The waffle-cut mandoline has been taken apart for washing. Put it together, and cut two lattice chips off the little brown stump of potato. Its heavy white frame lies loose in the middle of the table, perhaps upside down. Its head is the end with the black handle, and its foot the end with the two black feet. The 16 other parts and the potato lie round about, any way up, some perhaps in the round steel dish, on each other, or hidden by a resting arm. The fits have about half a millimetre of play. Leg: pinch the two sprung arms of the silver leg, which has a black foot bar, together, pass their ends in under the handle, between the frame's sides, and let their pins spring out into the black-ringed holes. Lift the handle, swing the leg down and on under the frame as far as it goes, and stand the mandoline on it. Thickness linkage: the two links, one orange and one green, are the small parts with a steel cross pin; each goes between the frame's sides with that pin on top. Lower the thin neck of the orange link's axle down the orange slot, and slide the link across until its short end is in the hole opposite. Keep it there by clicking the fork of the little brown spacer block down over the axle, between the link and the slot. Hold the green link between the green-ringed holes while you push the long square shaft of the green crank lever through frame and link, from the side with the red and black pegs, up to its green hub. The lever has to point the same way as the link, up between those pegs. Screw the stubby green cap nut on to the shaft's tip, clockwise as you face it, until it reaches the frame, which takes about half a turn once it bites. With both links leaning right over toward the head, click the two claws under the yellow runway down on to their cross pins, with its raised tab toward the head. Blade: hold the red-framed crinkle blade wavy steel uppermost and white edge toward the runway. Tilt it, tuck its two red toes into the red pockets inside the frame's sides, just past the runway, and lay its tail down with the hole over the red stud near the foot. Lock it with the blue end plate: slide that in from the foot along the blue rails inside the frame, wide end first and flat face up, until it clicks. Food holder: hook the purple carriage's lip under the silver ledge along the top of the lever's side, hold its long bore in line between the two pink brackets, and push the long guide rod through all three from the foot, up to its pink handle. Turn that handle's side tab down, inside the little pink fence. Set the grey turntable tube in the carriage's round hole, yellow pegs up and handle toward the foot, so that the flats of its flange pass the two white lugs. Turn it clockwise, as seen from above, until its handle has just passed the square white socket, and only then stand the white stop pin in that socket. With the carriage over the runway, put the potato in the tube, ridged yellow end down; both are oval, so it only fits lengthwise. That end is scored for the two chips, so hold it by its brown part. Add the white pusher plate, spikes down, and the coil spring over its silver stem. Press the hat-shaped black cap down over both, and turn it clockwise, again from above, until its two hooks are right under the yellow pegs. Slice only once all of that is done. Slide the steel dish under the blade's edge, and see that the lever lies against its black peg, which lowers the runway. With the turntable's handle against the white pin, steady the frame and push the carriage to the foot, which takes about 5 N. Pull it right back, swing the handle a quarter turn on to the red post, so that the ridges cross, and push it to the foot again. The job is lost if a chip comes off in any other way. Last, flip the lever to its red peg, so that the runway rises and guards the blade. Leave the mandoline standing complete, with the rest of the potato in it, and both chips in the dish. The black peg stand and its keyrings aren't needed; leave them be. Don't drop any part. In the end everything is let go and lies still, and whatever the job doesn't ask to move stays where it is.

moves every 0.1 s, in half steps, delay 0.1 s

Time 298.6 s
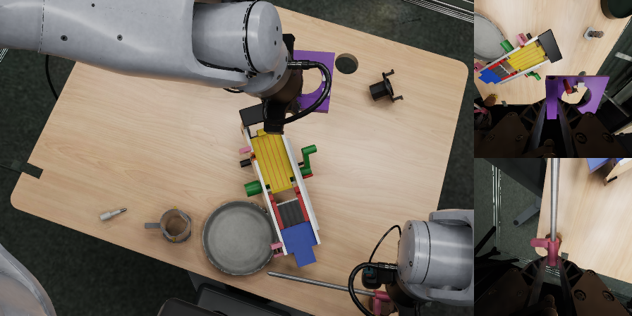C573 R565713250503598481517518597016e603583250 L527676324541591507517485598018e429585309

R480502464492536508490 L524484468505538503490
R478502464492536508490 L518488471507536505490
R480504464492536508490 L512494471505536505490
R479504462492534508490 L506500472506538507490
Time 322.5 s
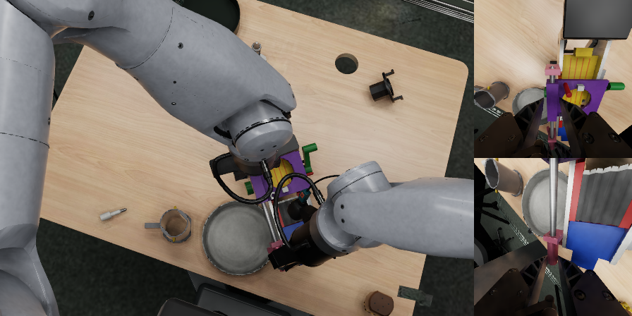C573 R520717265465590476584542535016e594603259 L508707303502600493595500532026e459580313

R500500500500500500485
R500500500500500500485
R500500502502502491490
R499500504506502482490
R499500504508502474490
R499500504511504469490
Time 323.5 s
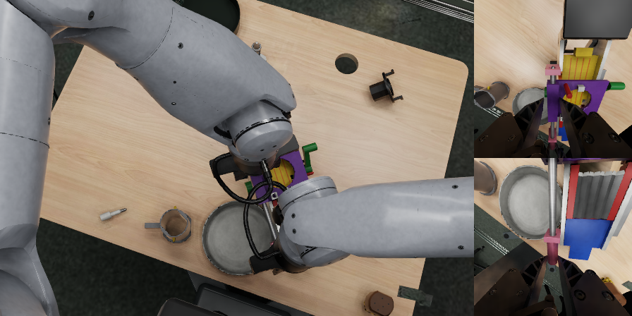C573 R521717265497599487595507531016e584603267 L508707303502600493595500532026e459580313

R495500503510504473490
R492500502508502480490
R492500502504500491490
R492500502
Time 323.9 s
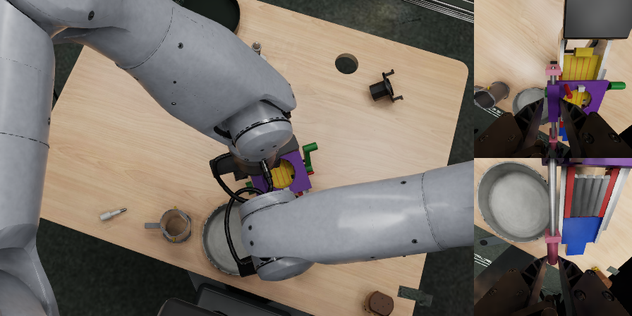C573 R522717266516598493595486529016e575606271 L508707303502600493595500532026e459580313

R494500501500500502514
R494500501500500502513
R495500503500500502510
R497500503
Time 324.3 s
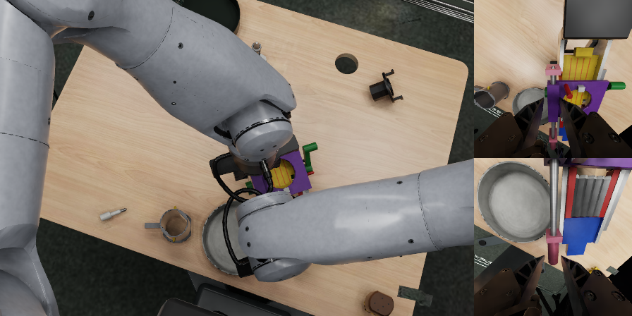C573 R521717266516599493595487529027e574606272 L508707303502600493595500532026e459580313

R497500503
R497500503
R497500503
R497500503
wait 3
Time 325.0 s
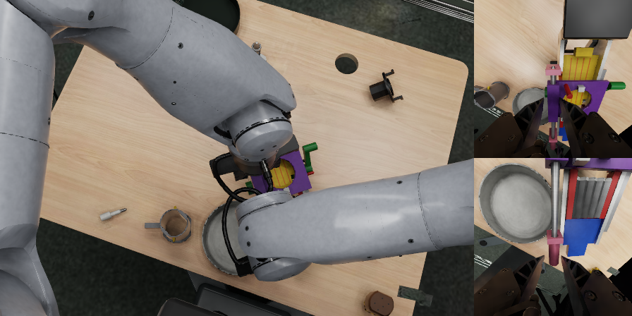C573 R521717266515599493595487529028e574606272 L508707303502600493595500532026e458580312

hold
R498488500 L500482500
R496476501 L498464502
R497468503 L495446503500496498540
R497468505 L487438499502492500540
R507454503502504500533 L469454489502480502527
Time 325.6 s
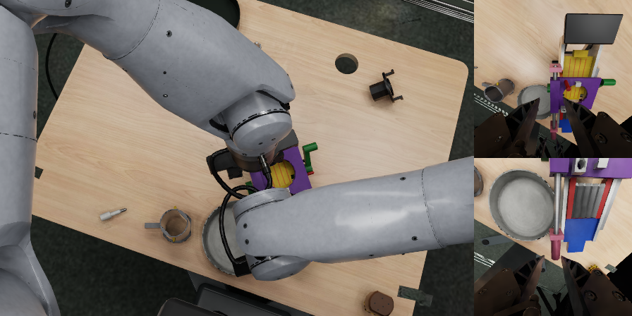C573 R520713266515599493595488529028e575603272 L507700302502600493594500533049e455575312

R516438498502508500533 L458472479502470500508
R541450491505520503519 L451492474502468500500
R560468485507530505500 L449502474500470502500
R551484482502524502500 L467504481498480502500
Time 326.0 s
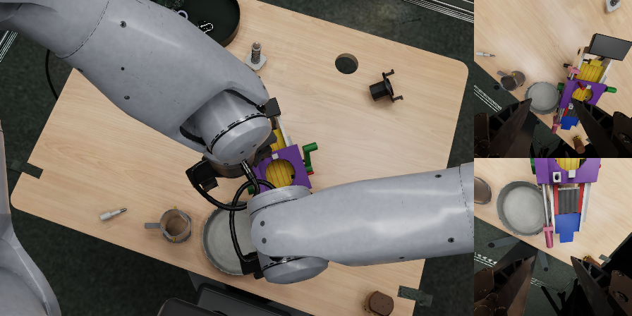C573 R526702264512599494598489516060e584597268 L497695298502600496584500554066e444572311

R551494482502524502500 L467508481500480502500
R561500478503530505500 L458510477502472502500
R552500478500522502500 L464510475498480502500
R555502480502524502500 L466512477498480502500
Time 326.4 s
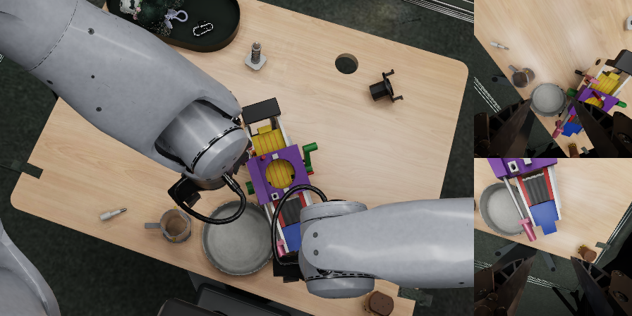C573 R534702261509599494600491501060e595595259 L491697295502600497575500566066e438574311

R563506478505528505500e563494424 L460516478502474502500
R554506478502524502500 L466514477500480500500
R552506476500526502500 L466516475498478500500
R560510474503528505500 L458520477500472502500
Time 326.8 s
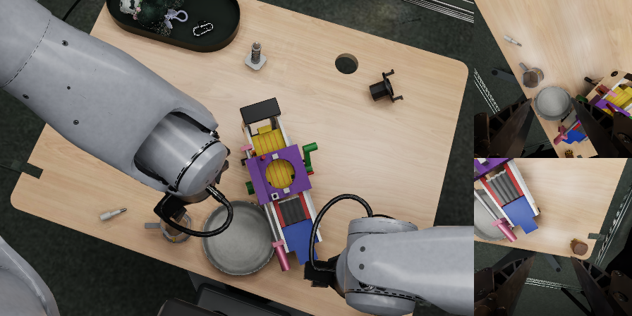C573 R545703257505600496598495482060e605593246 L484700292502600499562500578066e430579309

R552510478503524503500 L466518477498480502500
R551516478502526502500 L466524477498480502500e480520494
R551520480503526503500 L465528479500476502500e482522494
R552522476500524502500 L462528476498480502500
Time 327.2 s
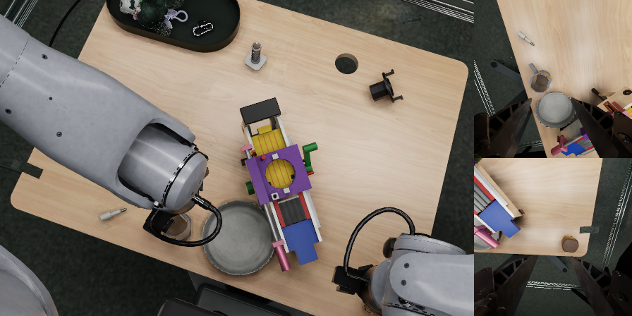C573 R554706253501600498595498468060e611592235 L478704289501600500550500587066e424583308

R538526485500516502500 L476530483500488502500
R523528491500510500500 L485530489500492502500
R516526490500506500500 L492526492e516510507
R510522490500504500500 L495520497500496500500e518502508
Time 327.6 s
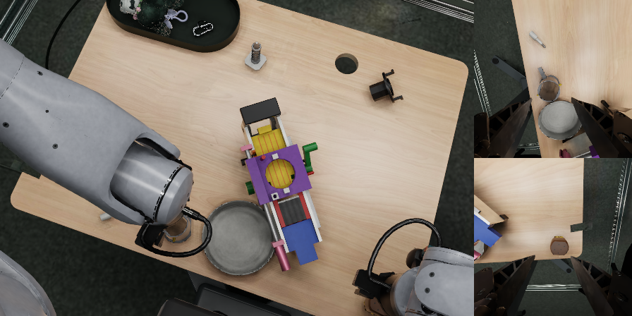C573 R561711251500600499591500458060e613593228 L474709286500600500543500591066e422588307

R510518490 L491518498
R506516492498504500500 L493514497
R505514495 L495512495500498500500
R505510495 L496512499
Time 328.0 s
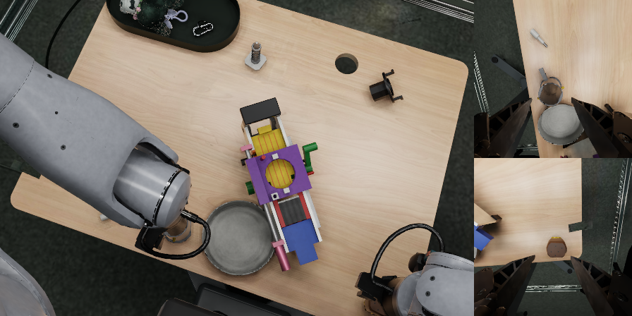C573 R562714250500600499590500456060e613594227 L472712285499600500541500591066e425589308

R503510497 L496510499e520496508
R505510497500502500500 L498510500500498500500e523494509
R505510497e502508491 L497508503
R503506495 L498504500
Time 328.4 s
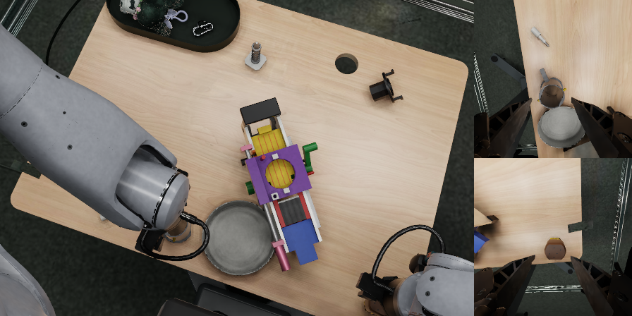C573 R563716250499600499589500455060e613595227 L472714285500600500540500592066e427590309

R501502496 L498502498
hold
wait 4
L500514500500498500500
L500524500
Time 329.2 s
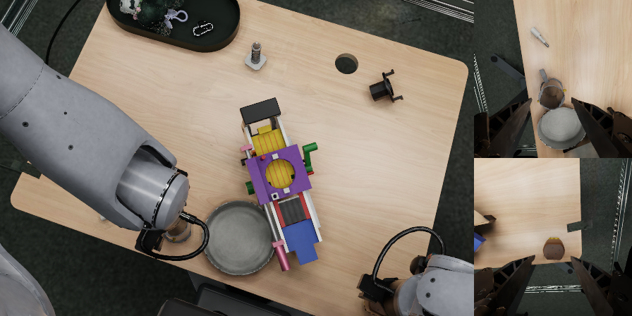C573 R563717250499600499589500455060e613596227 L472716285499600500539500592066e427591309

L502518500
L504514499
L504514501
L502514500
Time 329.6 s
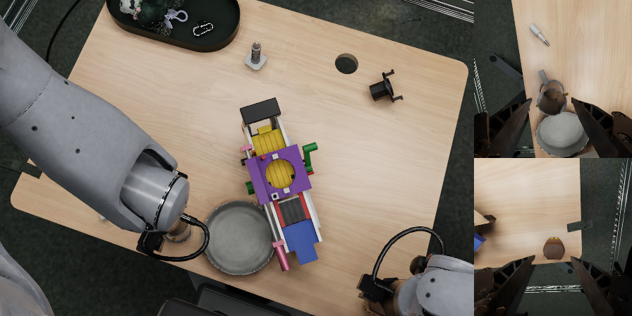C573 R563717250499600499589500455060e613596227 L471719285499600500539500592066e429593309

L502512502
L504510501e515500505
L504508501e515500505
L500510502
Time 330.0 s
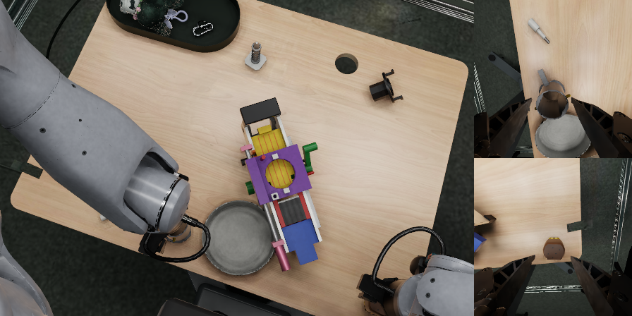C573 R563717250499600499589500455060e613596227 L472722284500600500539500592066e430595309

L500510502
L500506500
hold
L502500500500498498460
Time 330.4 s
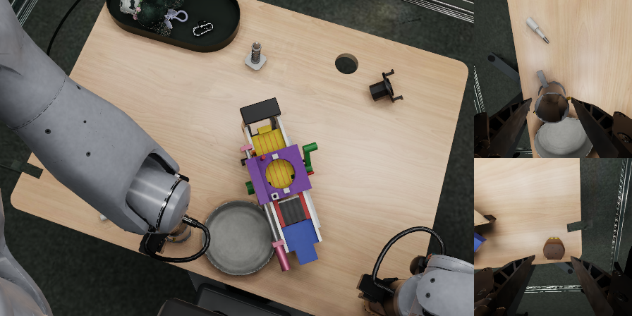C573 R563717250499600499589500455060e613596227 L472723285499600500539500592066e432595310

L502500500500498498460
L500500500500500500460
L500500500500500500460
L500500500500500500460
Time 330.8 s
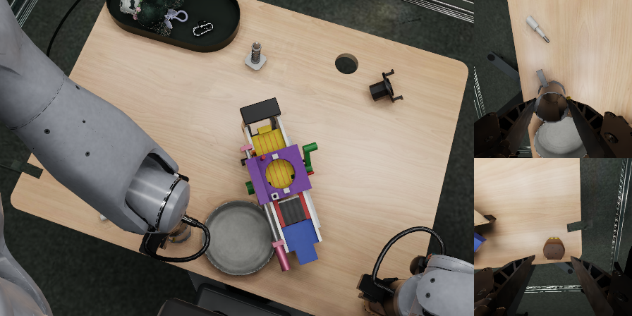C573 R563717250499600499589500455060e613596227 L472723285500600500539500592051e431595310

L500500500500500500460
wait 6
L500484500
L500470500
L509448502500494500490
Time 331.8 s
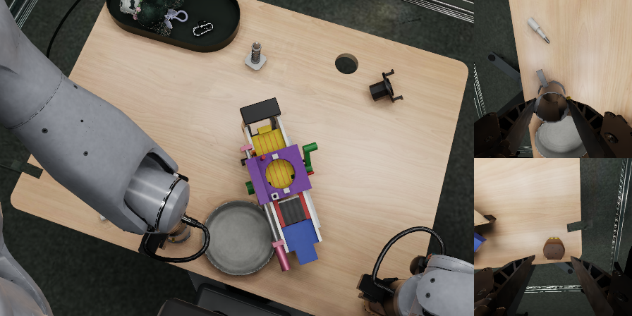C573 R563717250499600499589500455060e613596227 L472720285500600500539500592051e430593309

L513434505500488500490
L531440511503478495490
L538450514505468495490
L539460512505464495490e493492497
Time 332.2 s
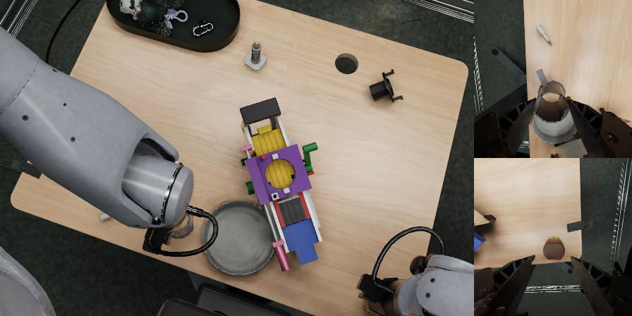C573 R563717250499600499589500455060e613596227 L475710286500600501526499596051e426589308

L539468510503464495490e507494503
L538472514505468497490
L540472514505466497490
L539476508501466496490
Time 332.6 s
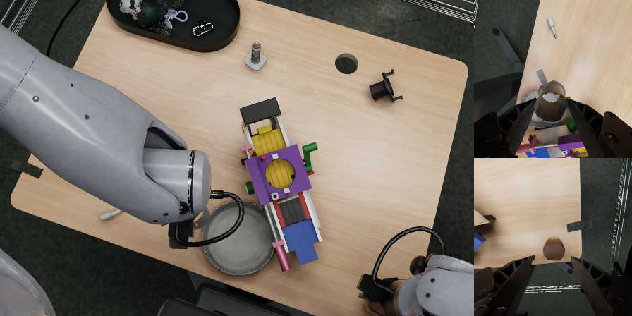C573 R563717250499600499589500455060e613596227 L482703288501600504496496600051e425589308

L541478509503466495490e523496509
L538478512505464497490e529494510
L538476516505466497490
L540478514505466495490
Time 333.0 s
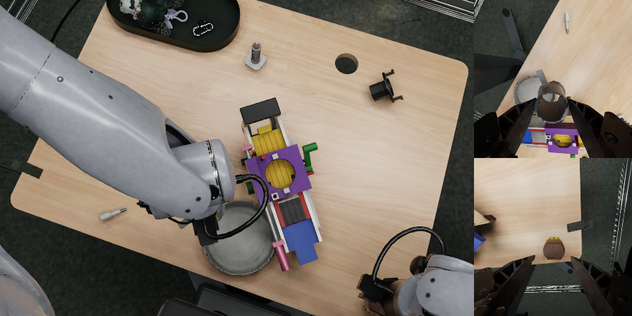C573 R563717250499600499589500455060e613596227 L488700290501600506472494596051e428590309

L539482512503466497490
L539482510503466497490
L540480514505466497490
L537482510503466497490
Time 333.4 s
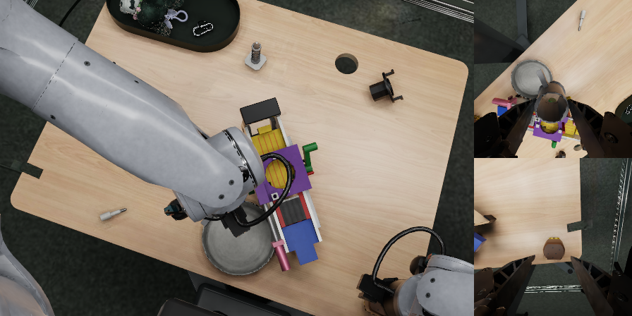C573 R563717250499600499589500455060e613596227 L496696292501600510447492585051e433591310

L539484512503466497490
L539484512503466497490
L539484512503466497490e523518503
L537484510503466497490e525516503
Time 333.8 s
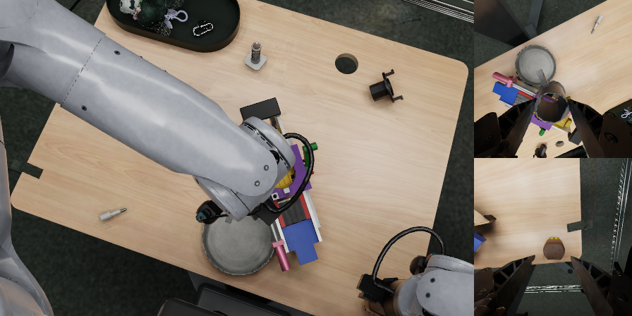C573 R563717250499600499589500455060e613596227 L504692295499599513425491565051e439593312

L537486508503466495490
L538488512503466497490
L537488510503464497490
L537490510503466497490
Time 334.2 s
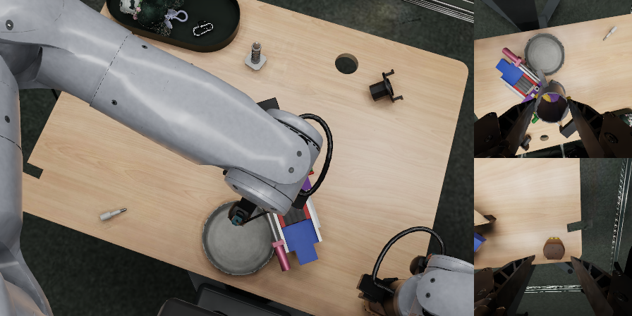C573 R563717250499600499589500455060e613596227 L510690297498599514411492545051e444596312

L535492511503466497490e542492503
L536496513503464497490e546488504
L535498517505468497490
L521500510504482499490
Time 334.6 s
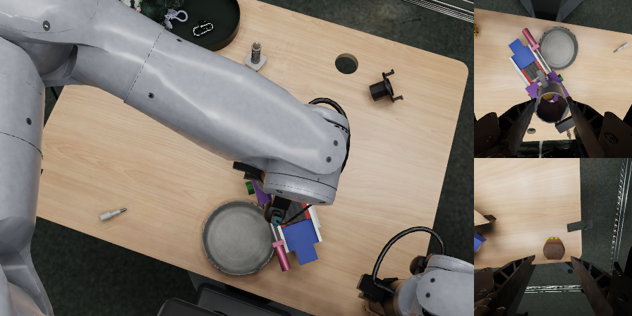C573 R563717250499600499589500455060e613596227 L516689300496599516402493520051e451596313

L513510503500490500490
L509516504500492500490e520492500
L509516504500494498490e521486501
L506510509502496500490
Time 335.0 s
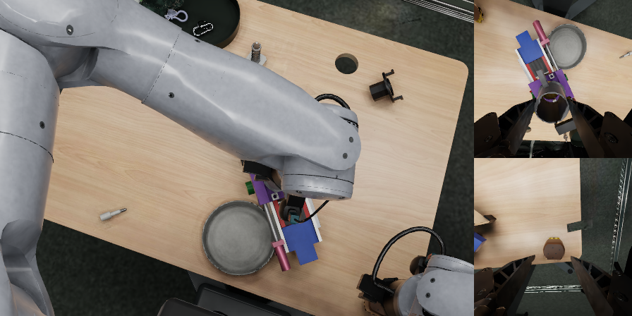C573 R563717250499600499589500455060e613596227 L519691301495599516401494512051e455596312

L503510505502496502490
L505510503500496500490
L502510502500496500490
L503510503e512494499
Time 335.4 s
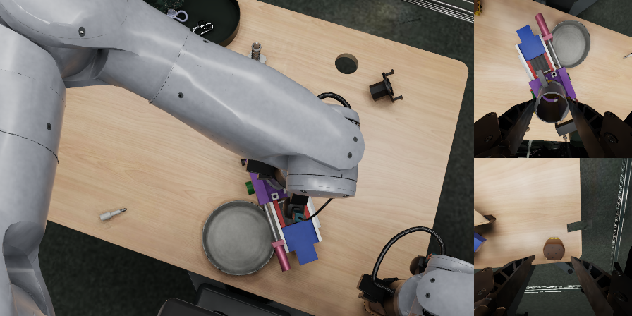C573 R563717250499600499589500455060e613596227 L520693302495598517401493508051e457596312

L504510501500496500490e514492499
L503502503
hold
hold
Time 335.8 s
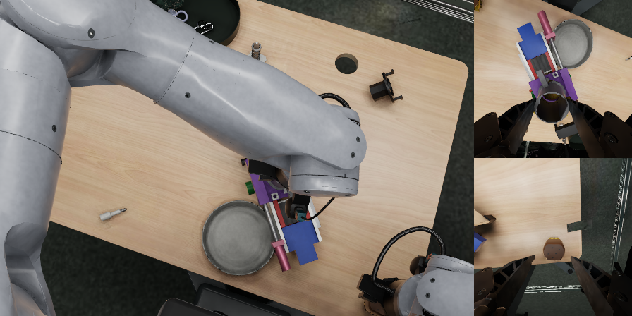C573 R563717250499600499589500455060e613596227 L520695303495598517400494506051e459596312

hold
L498504502
L498510502
L498510502
L498510500
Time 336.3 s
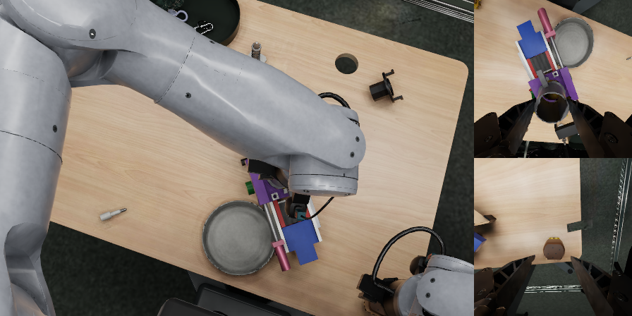C573 R563717250499600499589500455060e613596227 L520696303495598517400494506051e459596312

L498510500
L498512500
L500512500
L500508498
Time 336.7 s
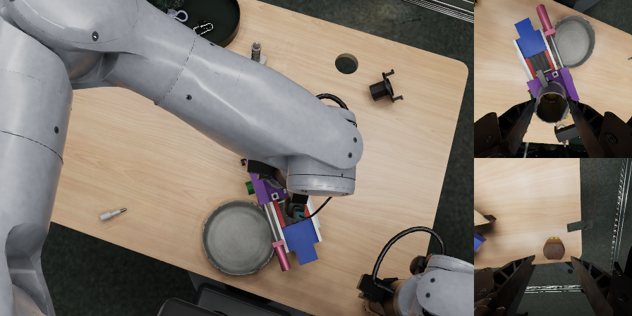C573 R563717250499600499589500455060e613596227 L520698304495598517400494506051e459597312

hold
hold
hold
L500504500
L500508500500502500490
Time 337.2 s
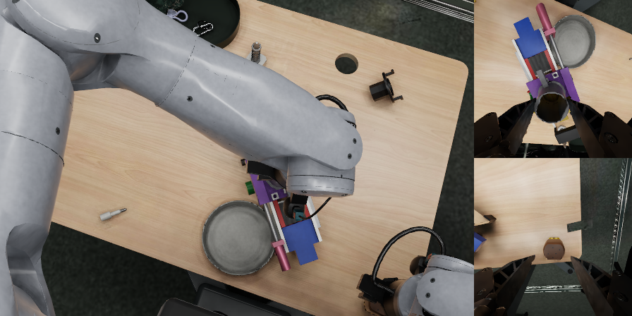C573 R563717250499600499589500455060e613596227 L520698303495598517400494506051e459597312

L500510502
L500510500
L500506500
hold
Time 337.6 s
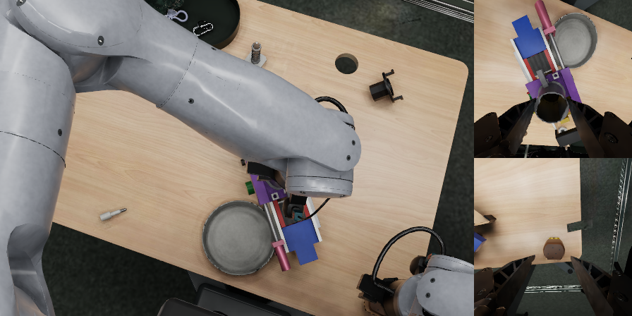C573 R563717250499600499589500455060e613596227 L520700304495598517400494507051e460598312

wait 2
L500500502498506500490
L500498502498510500490
L499498504498516502490
L499498504499522504490
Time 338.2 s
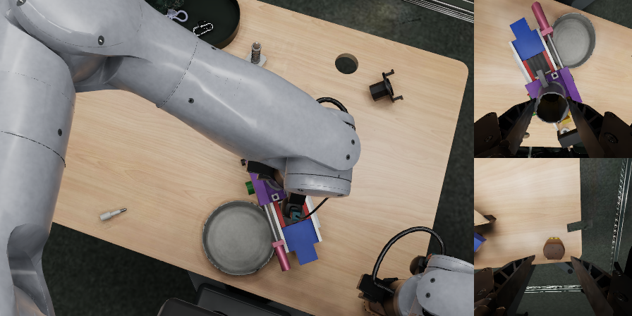C573 R563717250499600499589500455060e613596227 L520700303495599516401493513051e460598312

L499498506499528504490
L498498509499532506490
L498498509501534506490
L498498511501534506490
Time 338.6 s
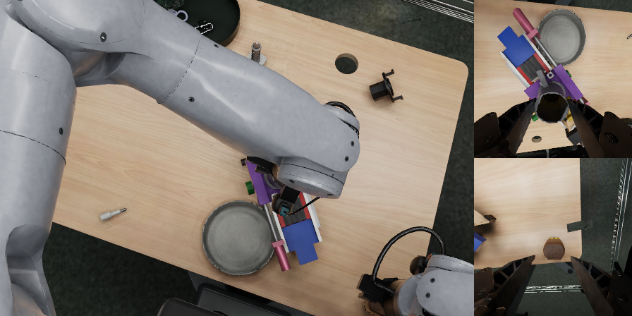C573 R563717250499600499589500455060e613596227 L520700304495599515407490534051e461595312

L498498511499534506490
L496498511499534506490
L497498513501532506490
L497498513501532506490
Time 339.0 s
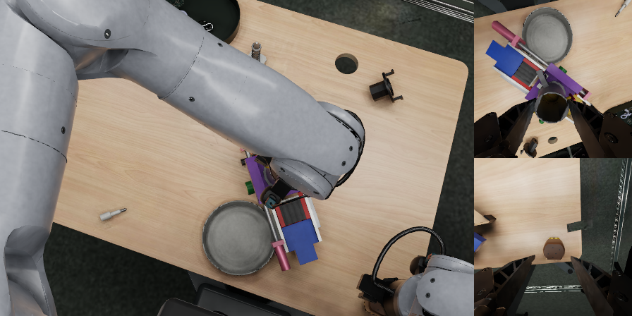C573 R563717250499600499589500455060e613596227 L520700304495599515419487557051e462592312

L497496513499534506490e496494501
L497496513501534506490e494494501
L498498509499526504490
L499498504499524504490
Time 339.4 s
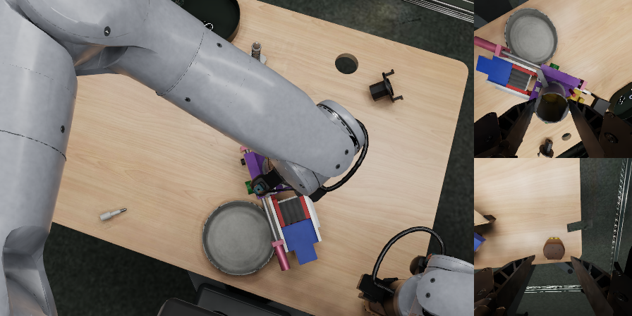C573 R563717250499600499589500455060e613596227 L519700306494598516437484576051e462591312

L499498504500518502490
L499498504500512502490
L499498504
L499498504
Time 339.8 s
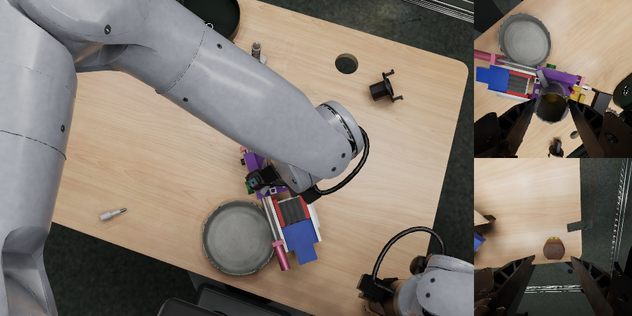C573 R563717250499600499589500455060e613596227 L519700306494599516447483583051e462589312

L499498504502500500514
L499498504502500500507
hold
hold
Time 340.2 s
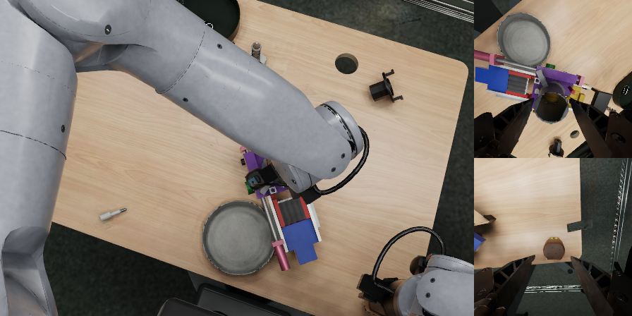C573 R563717250499600499589500455060e613596227 L519700306494598517447483583058e462589312

hold
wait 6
R502512500502502500500 L502486498
R503526497 L503470495
R501534496 L507462494
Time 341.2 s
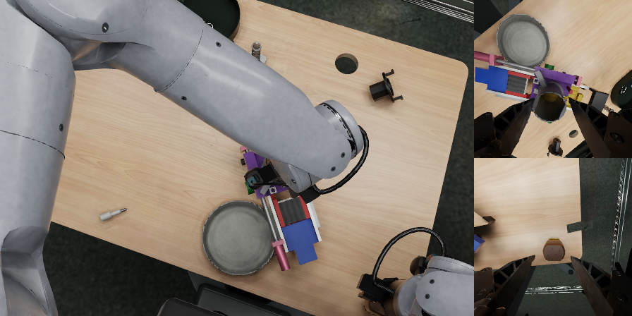C573 R564718250500600500589500454060e613597227 L519698307494598517446482583058e462588312

R500534498 L507462494
R498526500 L487456489499502496472
R498520500 L470450486500504492472
R498510500 L450472487503504487484
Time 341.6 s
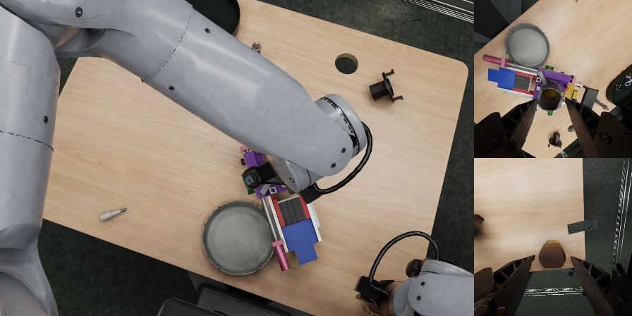C573 R564724249500600500589500454060e612600230 L516688304497598517447484583032e455583313

R498504500 L439496485503506485500
L425512476499506488500
R498502502502500500460 L428514479501504485500e397518486
R500500502502500500460 L428520479501504485500e395522478
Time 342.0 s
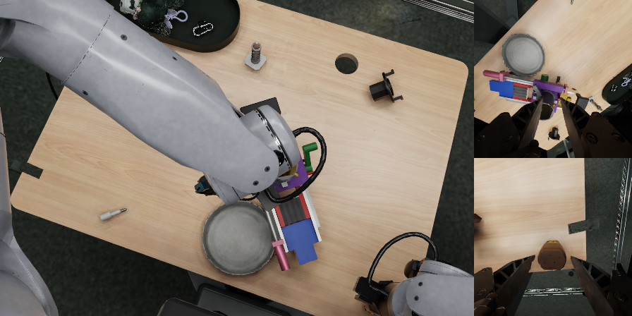C573 R564725249500600500589500454053e611601230 L505688303508597521450486585029e441581312

R498500500500498502460 L427524475499504486500
R498500500500500502460 L453516482499500494500
R502500500500500500460 L451518484499500494500
R502500500500500500460 L444520486501506487500
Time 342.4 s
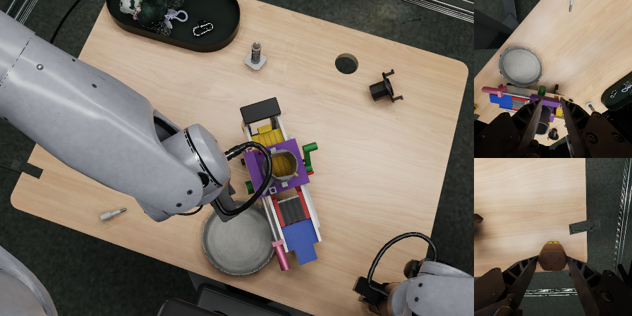C573 R563725249499600500589501454045e611601230 L494692300517596522451488587029e423584307

L423528478499502488500
L454516486499500494500
L454518486499500494500
L446520489501504487500e419508432
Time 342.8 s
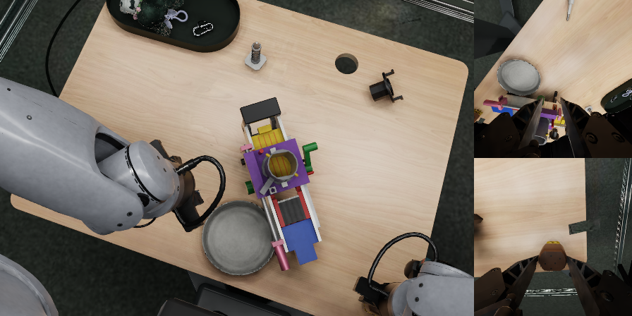C573 R563725249499600500589501454045e611601230 L483695298525594523454491588029e409585298

L424530482499502488500e406510410
L451518491499498494500
L451520492499498494500
L447522491503504487500
